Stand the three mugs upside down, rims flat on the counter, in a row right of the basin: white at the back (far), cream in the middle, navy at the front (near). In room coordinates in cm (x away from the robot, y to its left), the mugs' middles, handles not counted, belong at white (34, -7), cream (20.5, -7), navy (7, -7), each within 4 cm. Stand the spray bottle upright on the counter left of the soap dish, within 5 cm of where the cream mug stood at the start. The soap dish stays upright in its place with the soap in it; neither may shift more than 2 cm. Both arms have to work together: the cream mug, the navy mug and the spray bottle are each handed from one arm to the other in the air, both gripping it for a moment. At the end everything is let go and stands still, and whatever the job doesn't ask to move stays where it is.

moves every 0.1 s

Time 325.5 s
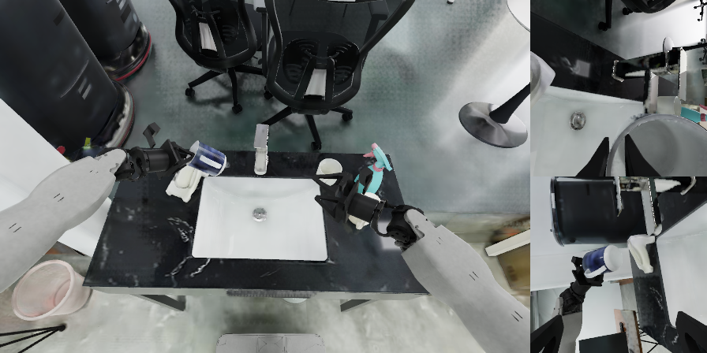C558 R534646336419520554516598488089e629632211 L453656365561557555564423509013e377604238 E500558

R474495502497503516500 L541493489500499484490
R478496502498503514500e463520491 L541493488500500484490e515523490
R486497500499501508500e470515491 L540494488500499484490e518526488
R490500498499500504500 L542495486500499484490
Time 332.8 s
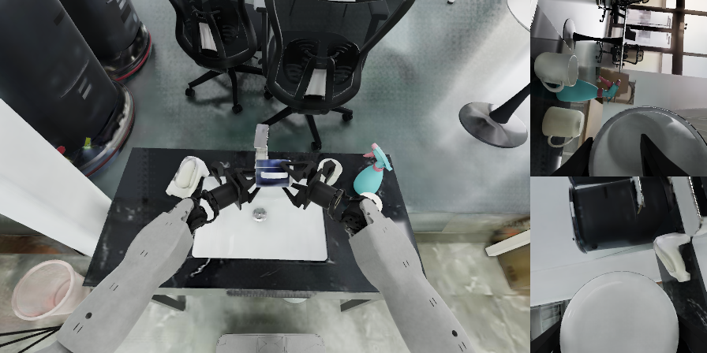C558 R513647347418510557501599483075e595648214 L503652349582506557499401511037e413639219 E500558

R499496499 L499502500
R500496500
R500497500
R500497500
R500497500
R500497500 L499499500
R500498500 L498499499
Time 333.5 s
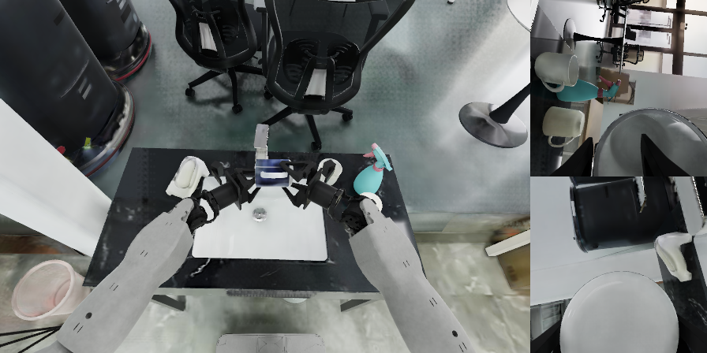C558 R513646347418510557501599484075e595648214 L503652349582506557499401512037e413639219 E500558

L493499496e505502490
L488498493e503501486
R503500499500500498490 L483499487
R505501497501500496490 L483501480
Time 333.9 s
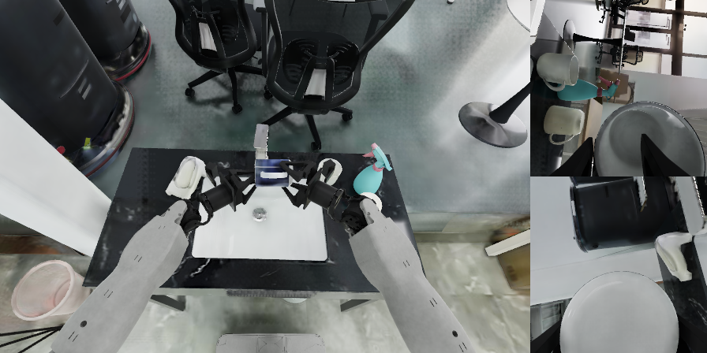C558 R513646347418510556501599484075e596648214 L499652346582506557499401511037e413639215 E500558

R511504494501499492490 L478500481503501503540
R517508491501498489490 L476499486506500505540
R525511488502498484490 L484498489510501507538e489493487
R530512486503498482490 L492499490512501508519e494495490
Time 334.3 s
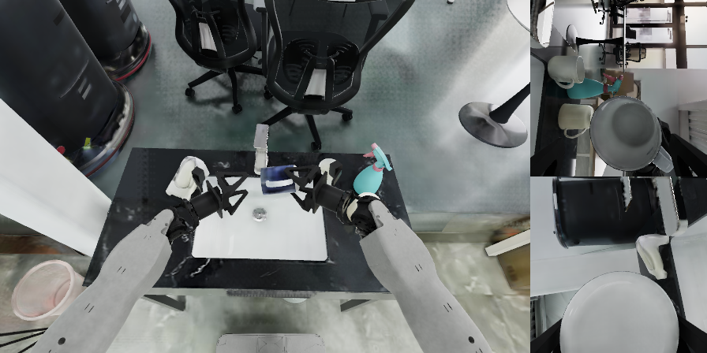C558 R519649343419522554518598488075e603645213 L491651341582506557507400501084e407636210 E500558

R532512484503497481490 L497500493513502509509
R533514483502497480490 L501499495515502510500
R533514483503497480490 L499499497516502511500
R533513483503497480490 L499498498517502510500
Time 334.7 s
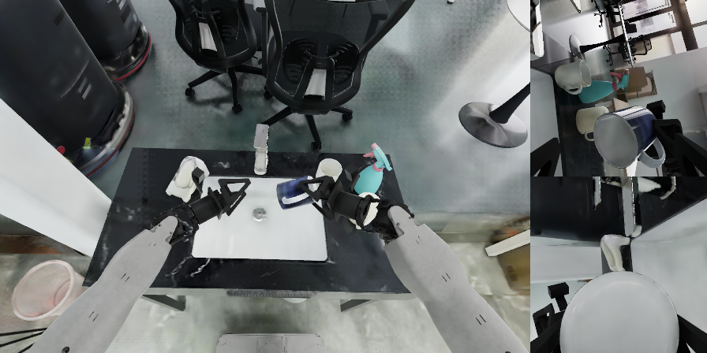C558 R529653337424538552541591493075e615641210 L492652339582505557519403482089e406635208 E500558

R533514483502498480490 L500498497517502510500
R534513484503498480490 L499497499517502511500
R533512484503497480490e536476493 L499497499516502511500
R534513484503497479490e536474495 L499497499516502511500e495495502
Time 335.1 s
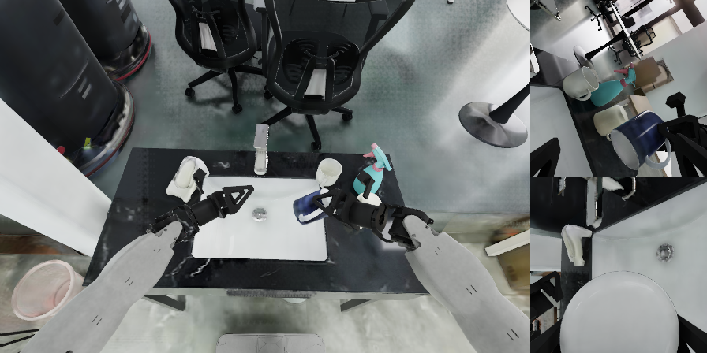C558 R542659330435557550566575500075e629633207 L492653337583505555534416457089e402633210 E500558

R535513484503498479490 L500496499517502510500e496496501
R535513484503498480490 L501496498517502510500
R533513483503498480490 L501497497517502510500
R533514483503497479490 L499497498517502510500
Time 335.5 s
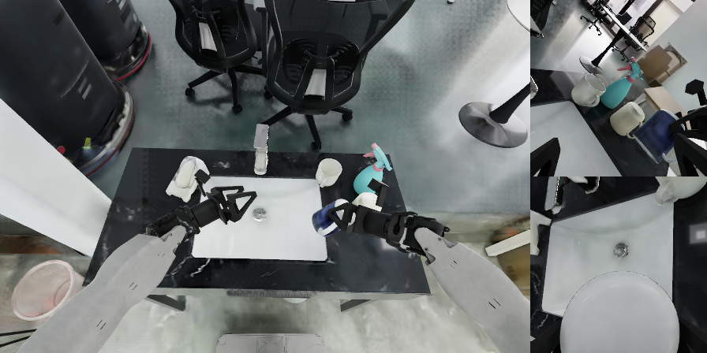C558 R555663324451570551584554507075e640624205 L493653336584504554543434438089e401632210 E500558

R534513483503497479490 L499496499517502510500
R534513483502498480490 L500497499516502511500
R535512484503498479490 L500497498516502511500
R534512484503498479490e523473497 L500496498517502510500
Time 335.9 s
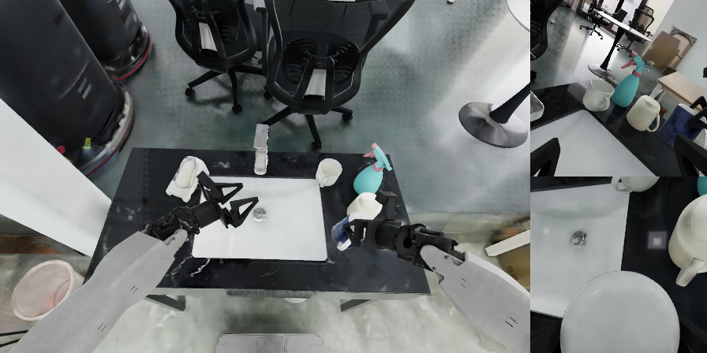C558 R565668318467578552594532512075e647616202 L494653335584504554549455426089e398630211 E500558

R533512484503498480490e522473497 L500496498517502510500
R534512486503498481490 L500497498517502511500
R533515489503499484490 L500497498516502510500
R530519488503499487490 L499497498515502510500
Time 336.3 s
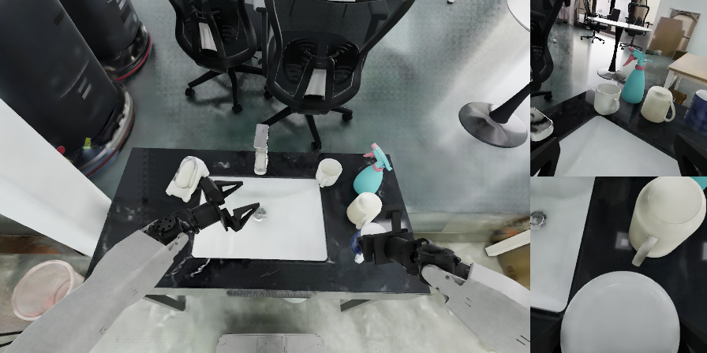C558 R577674312485582555598506518075e655608201 L494652334585504552552484416089e396629212 E500558

R525522490502500492490 L499497499513502508500
R521523492501501495490 L500497499510501506500e499498499
R515518496500501497490 L499497500507501504500e501500499
R511513499 L499497500503500502500
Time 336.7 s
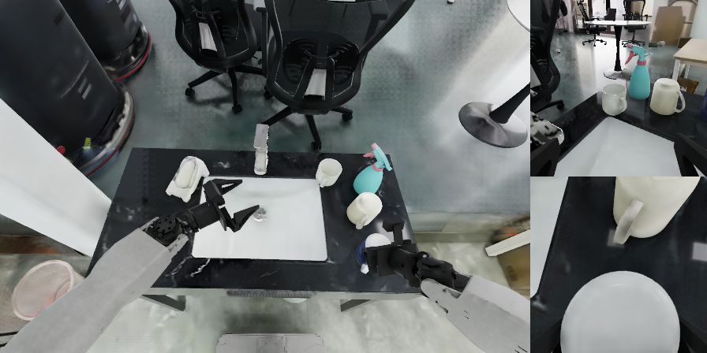C558 R582683308488583554598502519075e656605199 L494652334586505552552499414089e395628213 E500558

R510510502502501498490 L500497501
R509510502502501497490e496503495 L501499499
R507510500e496504495
R506506501
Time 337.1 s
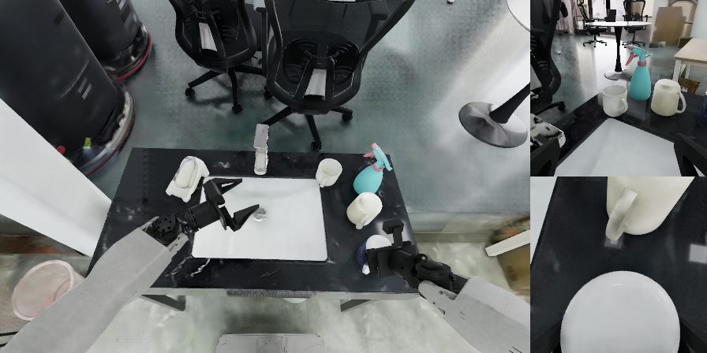C558 R584686308489583555598501519075e655606199 L494652334586505552552500414089e396628213 E500558

R505505501
R506505502
R505507502
R505508502
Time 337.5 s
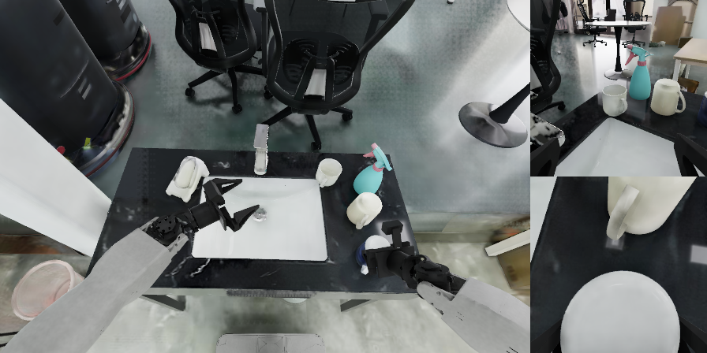C558 R584687308488582556598501519075e655607198 L494652334586505552552500414089e396628212 E500558

R506506502
R507505499
R507505498
R507505498
R507504499
R507504499
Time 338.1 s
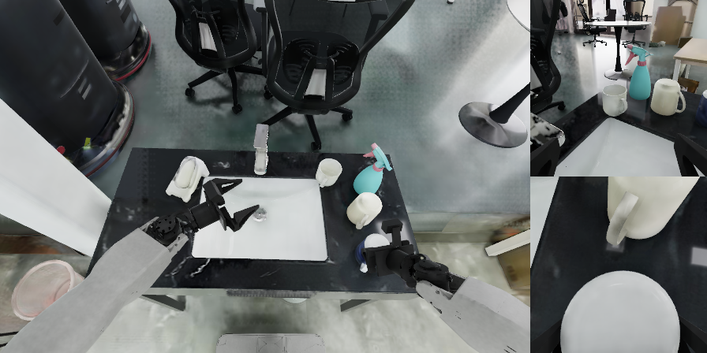C558 R584687309488581557598502519075e654607198 L494652334586505552552500414089e396628212 E500558

R506504499
R505503499
R505503499
R505502499
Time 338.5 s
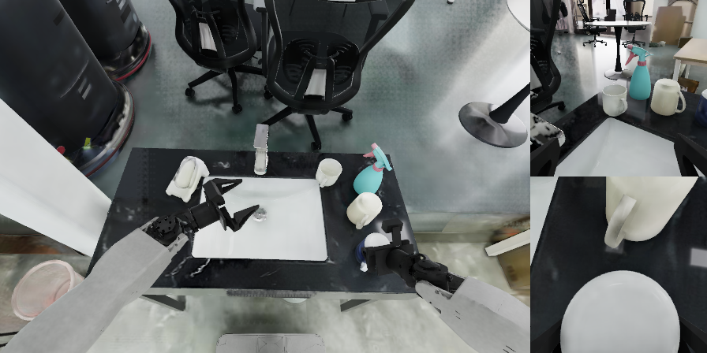C558 R584687310488581557598501519075e654607198 L494652334586505552552500414089e396628212 E500558

R505502498
R505502499
R504502499
R504502498
R504502498
R504502498
R504502499
R504502499
R504502498
R504502498
R504502498
R504502498499501499515
R504502498499501499515
R504502498499501499514
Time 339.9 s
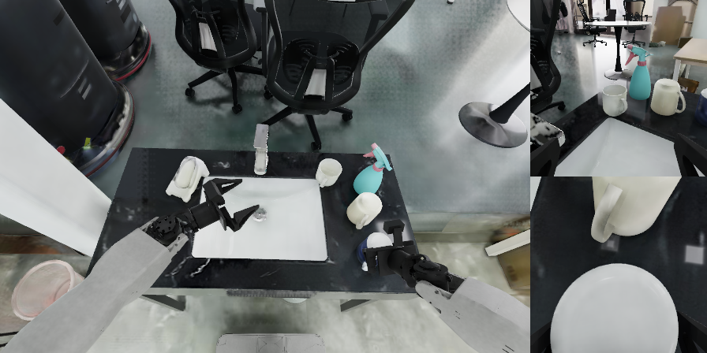C558 R587689309492582557599498517087e654608198 L494652334586505552552500414089e396628212 E500558

R495496500
R494494501
R496494501
R497496501
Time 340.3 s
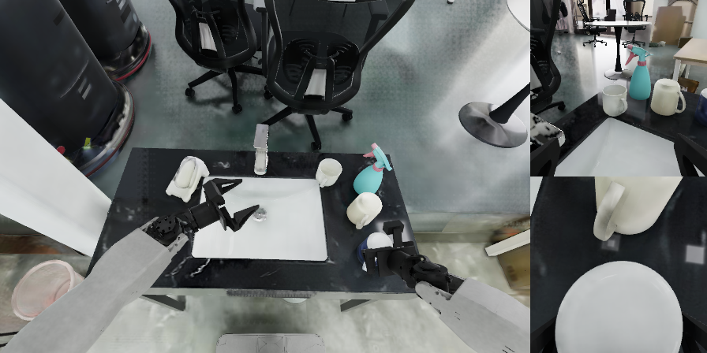C558 R586689309491582557598499517089e654608198 L494652334586505552552500414089e396628212 E500558

R499498500
R499498501
R500497500
R500497499
R501492495
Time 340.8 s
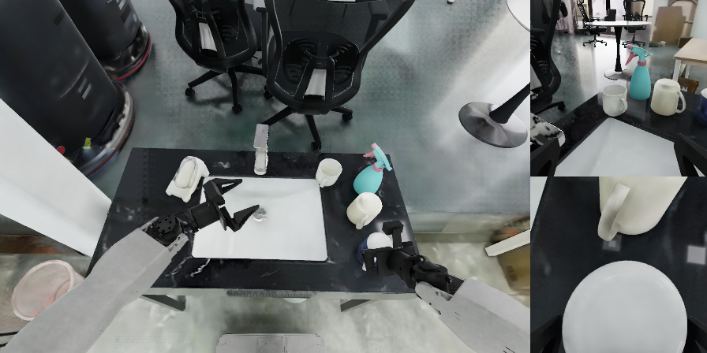C558 R585689308490582556598500518089e655607198 L494652334586505552552500414089e396628212 E500558

R502487491
R504478488
R506473487501499499500
R507469494502497500471
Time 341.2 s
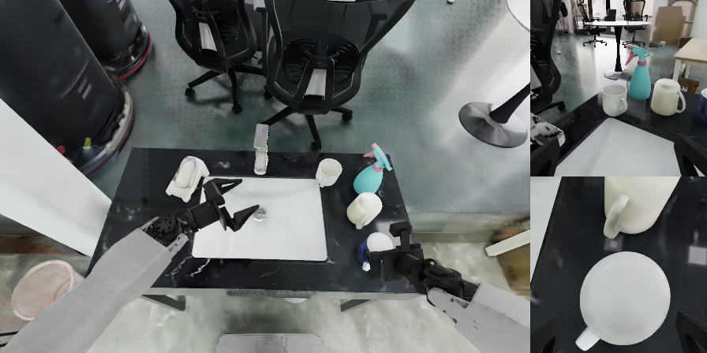C558 R586680305489582557598501519083e659600197 L494652334586505552552500414089e396628212 E500558

R509467501502497500471
R512465519504496500483
R511465531505494501500
R512466542506494501500e507489517
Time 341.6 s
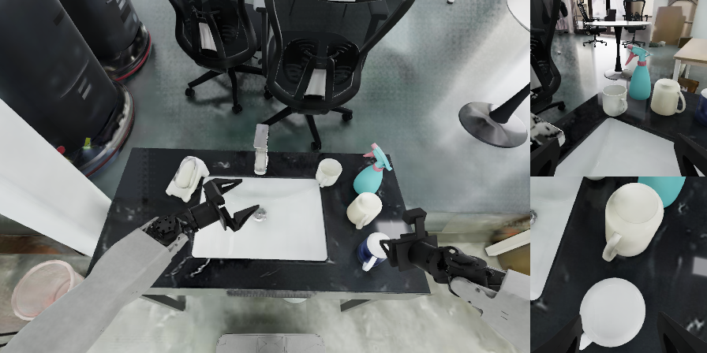C558 R588669310484579559597502524059e665591200 L494652334586505552552500414089e396628212 E500558

R515466549507494500500e504495517
R515466550507494500500
R514466549507494501500
R513471544506496501500
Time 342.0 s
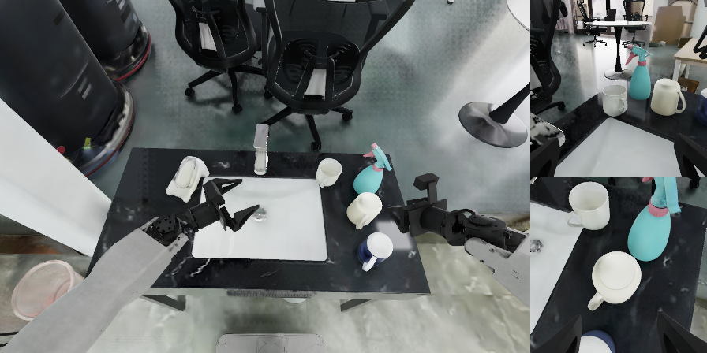C558 R592655330475572565594502534059e666590208 L494652334586505552552500414089e396628212 E500558

R513476539505497500500
R510480536505496500500
R509484533505497500500
R507490523503499500500
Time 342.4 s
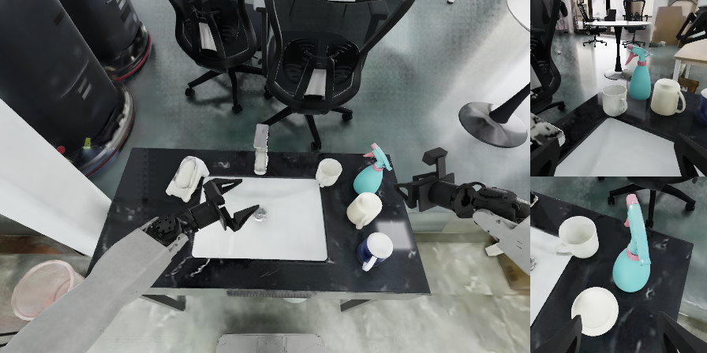C558 R597648343472568568592500538059e665591214 L494652334586505552552500414089e396628212 E500558

R505493519502499501500
R505496518502498501500
R506497518502498500500
R505495517e494509506
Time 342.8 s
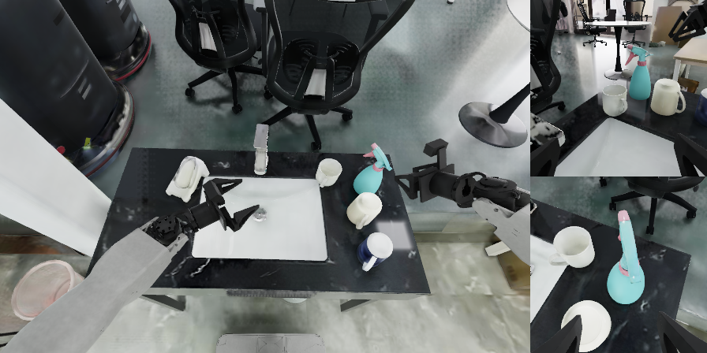C558 R598648349469567568591500541059e664593217 L494652334586505552552500414089e396628212 E500558

R503495514502499500500e495508505
R502498510
R503498509
R503498509502500500500
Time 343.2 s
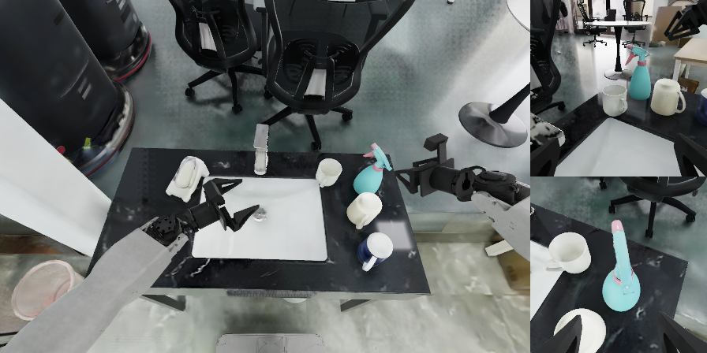C558 R599647352469566568591500542059e663596219 L494652334586505552552500414089e396628212 E500558

R502497510
R502499508501499500500
R502498506
R502497504
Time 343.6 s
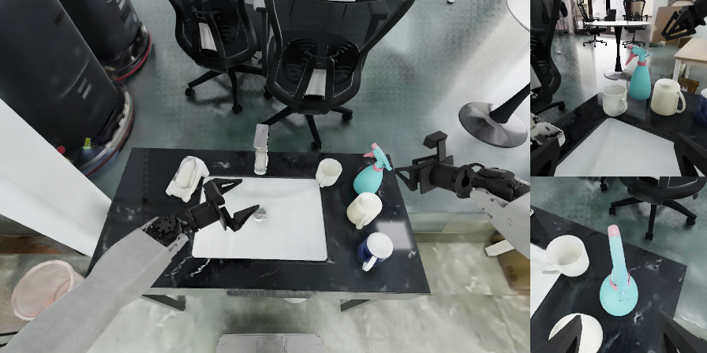C558 R599648355468565569590500543059e662597220 L494652334586505552552500414089e396628212 E500558

R501498501
R501498501
R501498501
R501498501
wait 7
R499501503500499500500
R498503505500497500500
R496507511500494501500
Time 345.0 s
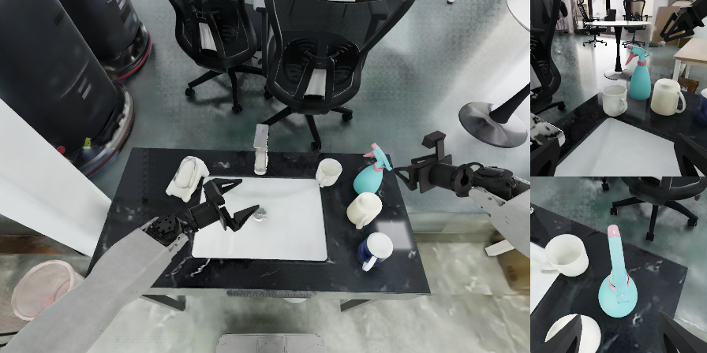C558 R599649356466565567589499546059e661598222 L494652334586505552552500414089e396628212 E500558

R494508517500492501500
R493510522500493501500
R491509525501493501500
R489510523501495501500
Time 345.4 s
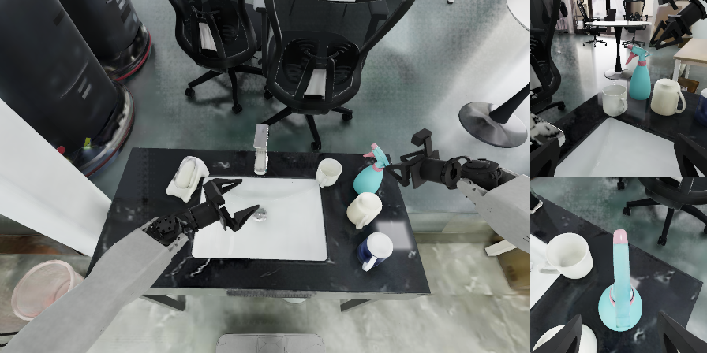C558 R596655363458566563584500555059e658602228 L494652334586505552552500414089e396628212 E500558

R490510520
R491504513
R491504510
R493506508
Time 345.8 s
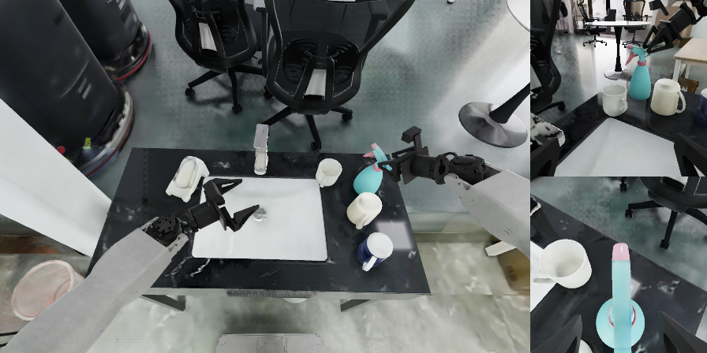C558 R594659368458565563583500556059e654606233 L494652334586505552552500414089e396628212 E500558

R495506509
R492504507
R494501504
R496501503
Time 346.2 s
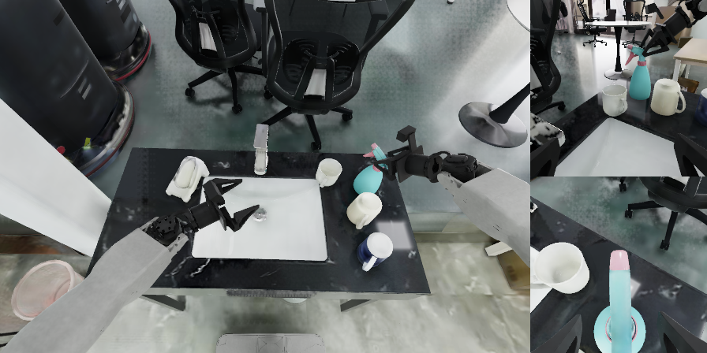C558 R592661370458565563583500556059e651609235 L494652334586505552552500414089e396628212 E500558

R497503504
R495504505
R493504505
R494502503
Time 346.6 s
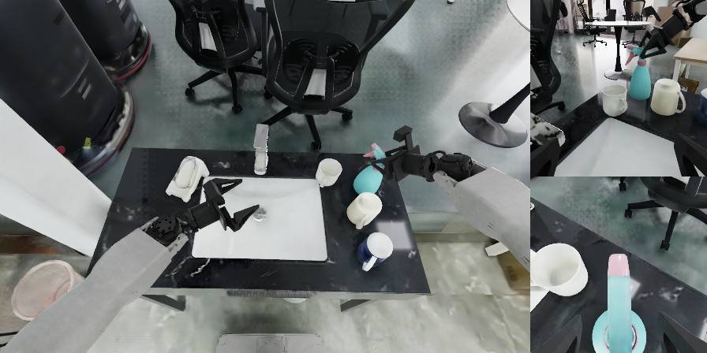C558 R591663372458565563583500556059e650610236 L494652334586505552552500414089e396628212 E500558

R497500502500499500460
R498499500500499500460
R499498501501500500460
R499498500500500500474
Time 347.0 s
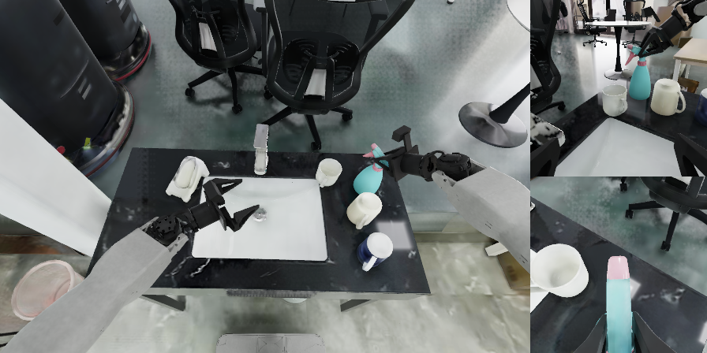C558 R591663372457565563583500556020e649610237 L494652334586505552552500414089e396628212 E500558

R499498499500500500481
R499499500500500500481
R500499500500500500481
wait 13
R500494500
R499490500
R499479499
R498469499
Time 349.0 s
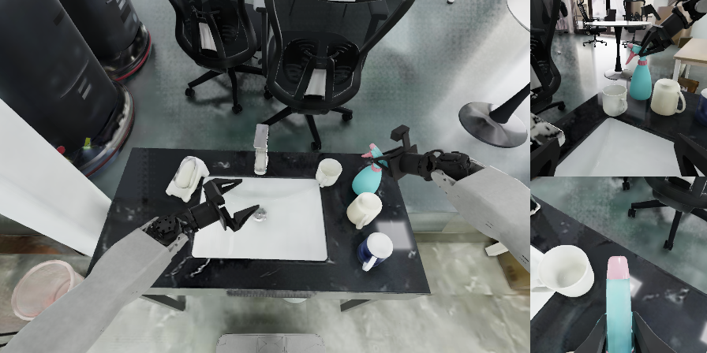C558 R588660371457566562582501557020e650610237 L494652334586505552552500414089e396628212 E500558

R497455500
R495448500
R484448497
R478452495501498500490
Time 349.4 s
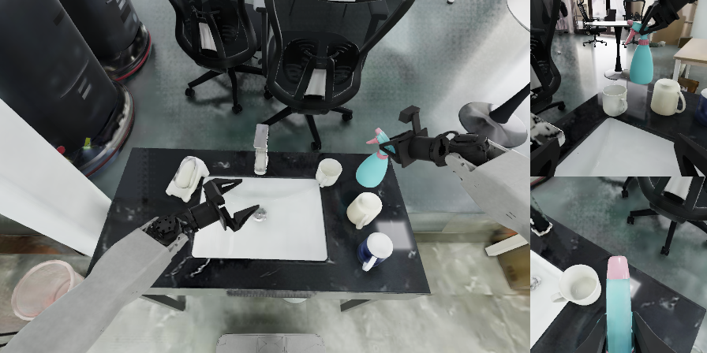C558 R585642371457566562583500556020e653606237 L494652334586505552552500414089e396628212 E500558

R472464492
R469472491500498501490
R467482491500498501490
R463487490501497501490e497499509
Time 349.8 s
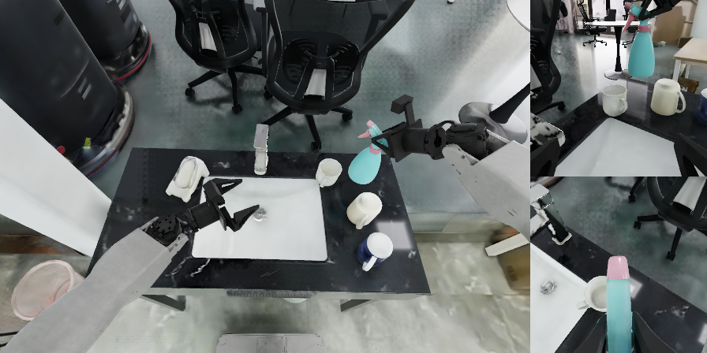C558 R574633367456566562582500558020e651607240 L494652334586505552552500414089e396628212 E500558

R462492490501497501490e498498510
R464492490500497500490
R468491492501498500490
R465490493
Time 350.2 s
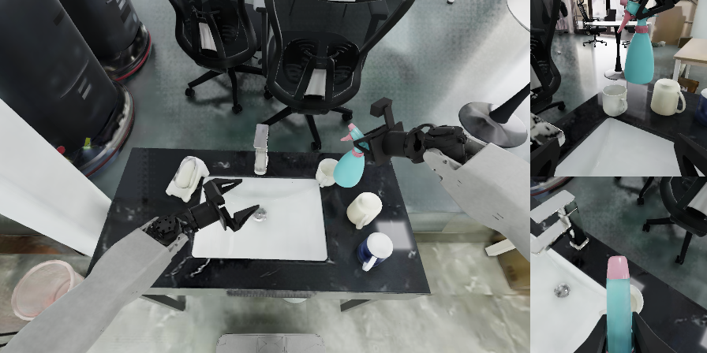C558 R561632363455565561580500560020e649608243 L494652334586505552552500414089e396628212 E500558

R461493490501497501490e493501513
R461496489500497501490e495498515
R464492490500497501490
R470487496502499500490
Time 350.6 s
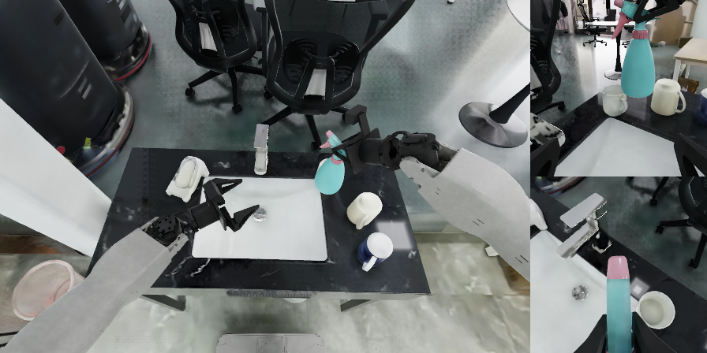C558 R547633358453566558578500563020e646611247 L494652334586505552552500414089e396628212 E500558

R465490493501498500490e489502516
R460493489501497501490e490500518
R462491489501496501490
R466488494
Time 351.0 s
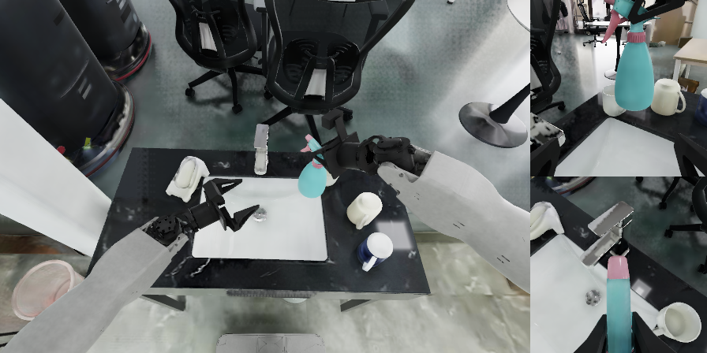C558 R534632354451566557576500565020e641613252 L494652334586505552552500414089e396628212 E500558

R464490493501498501490
R464494490500497501490e490497520
R475496492e500486520
R482491497
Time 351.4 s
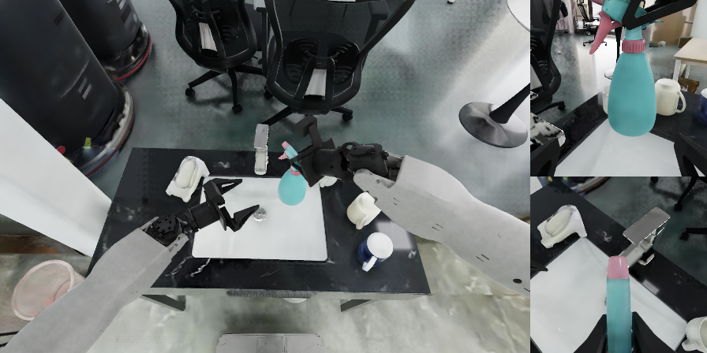C558 R520633349448566554573502568020e636614258 L494652334586505552552500414089e396628212 E500558

R491487505503500499490
R486491500e499490515
R484495495e501487516
R489493498
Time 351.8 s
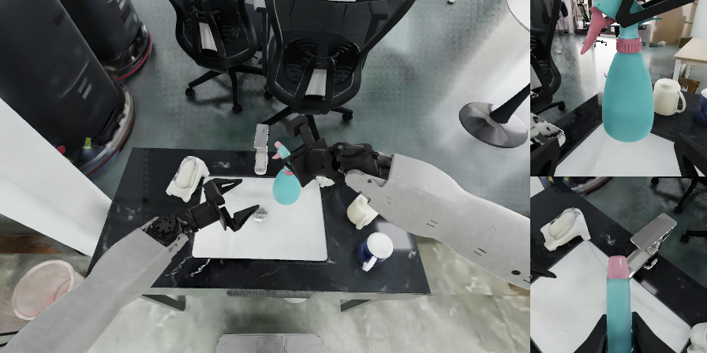C558 R516632348448566554573501568020e636611263 L494652334586505552552500414089e396628213 E500558

R494489503
R494492502e502487512
R490496498e504485513
R492493500501498500490
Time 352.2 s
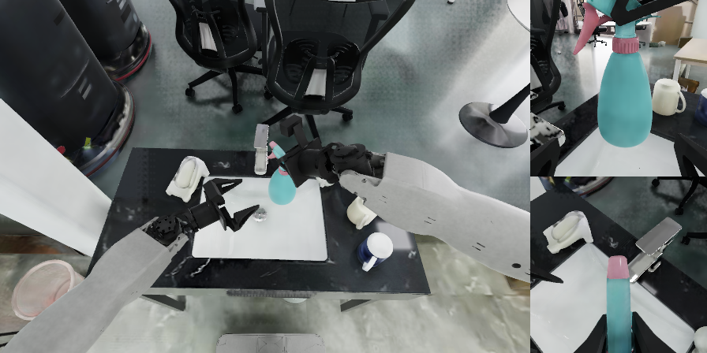C558 R512631347448566554573501569020e635609266 L494652334586505552552500414089e396628212 E500558

R496491503
R498494502
R499497500e503492504
R500498500e503492504
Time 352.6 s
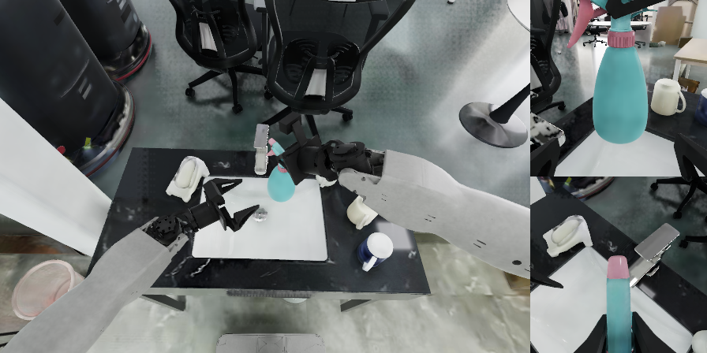C558 R512630348448565556573500569020e635608267 L494652334586505552552500414089e396628213 E500558

R501495502
R502496502
R502497501
R501498500
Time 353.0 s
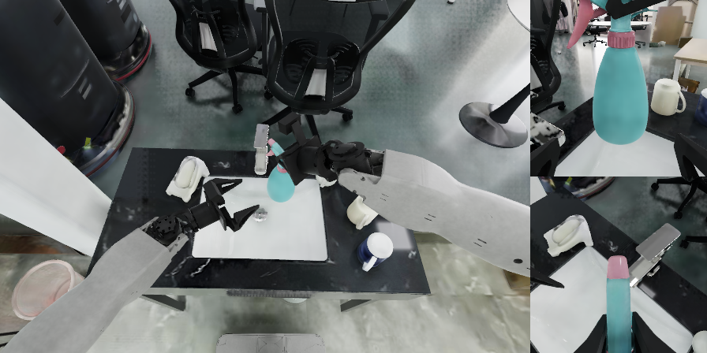C558 R512630348448565555573500569020e636607268 L494652334586505552552500414089e396628213 E500558

hold
hold
R499498500
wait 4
L503499502
L507499503
L515499508
